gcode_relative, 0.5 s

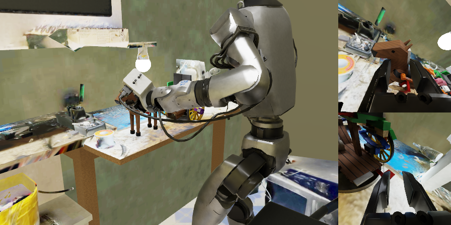R 246 -54 45, 81 53 -26, 59 -77 25, 22. L 221 256 114, 98 -14 -17, -2 -83 56, 33. Camera -363 749 302, 64 -71 -29, -74 -67 0

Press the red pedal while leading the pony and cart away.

T1 G91 G1 X7.1 Y5.0 Z-2.4 A-0.4 B-0.3 C-0.1 S23.0
T2 G91 G1 X0.0 Y0.0 Z0.0 A0.0 B0.0 C0.0 S0.0
